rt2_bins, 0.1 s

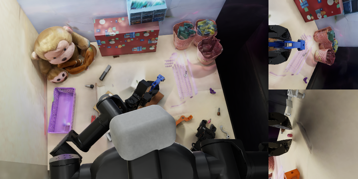R 229 -409 13, 52 -46 -72, 66 75 -1, 28. L 440 -123 163, 60 -62 -51, -72 -69 -1, 20. Camera 6 15 1266, 35 -2 -93, -10 -99 -2

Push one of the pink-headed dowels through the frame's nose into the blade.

0 128 128 128 128 128 128 188 128 128 128 128 128 128 255
